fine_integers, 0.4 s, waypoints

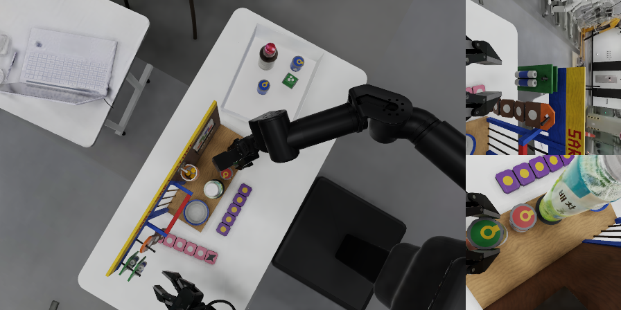R 555 -78 79, 18 29 -94, 85 -53 0, 44. L 563 341 225, 89 -3 -45, -3 -100 1, 40. Camera 523 4 1151, 4 -8 -100, -88 -48 0
55480,-7796,7907,-25683,-14253,-4533,4391,56251,34111,22525,26559,-314,16379,4015

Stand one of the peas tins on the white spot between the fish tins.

55606,-7815,6799,-25788,-14194,-4593,2424,56271,34103,22533,26580,-244,16378,4096
